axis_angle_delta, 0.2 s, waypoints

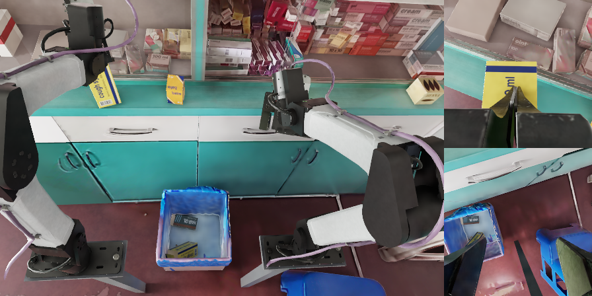R 327 -259 991, 61 -29 -74, -29 -95 13, 86. L 493 270 1087, 84 33 -42, 36 -93 -2, 0. Camera -119 6 1611, 51 -11 -85, -5 -99 9

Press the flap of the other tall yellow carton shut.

right position: -0.1 -0.1 0.0; rotation: -0.24 -0.23 -0.94 0.6; gripper: 8.7
left position: -1.8 -4.8 3.0; rotation: -0.09 -0.18 -0.98 5.4
